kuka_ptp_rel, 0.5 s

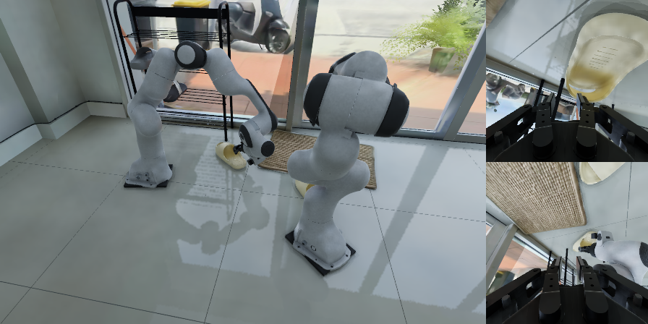R joints -51 -41 -9 -159 46 124 28, 358 -255 330, 16 69 -70, -99 13 -9, 24. L joints 30 33 -36 -125 64 89 -45, 329 109 93, 52 71 -46, -85 46 -25, 36. Camera -754 -495 894, 71 38 -59, 48 -88 0

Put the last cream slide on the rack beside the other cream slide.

R: GRIP(23.7)
L: PTP_REL {A1 -2.07, A2 2.87, A3 1.08, A4 2.13, A5 0.88, A6 -1.84, A7 -2.09}
L: GRIP(36.3)
